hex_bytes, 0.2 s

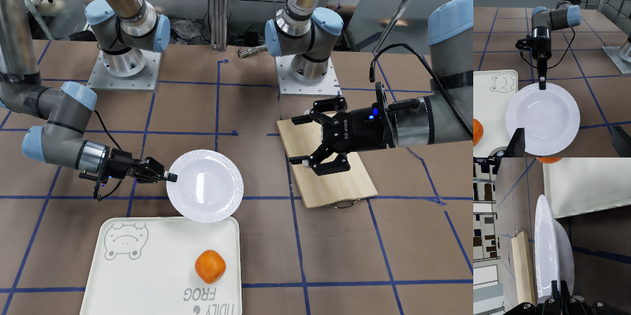R -141 618 284, 90 43 -5, -43 90 3, 4. L 136 404 276, -81 57 17, 13 -11 98, 87. Camera 710, 5 87 50, 100 -6 0

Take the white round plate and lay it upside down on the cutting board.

7FE801807800800800FF7800800800800800800015
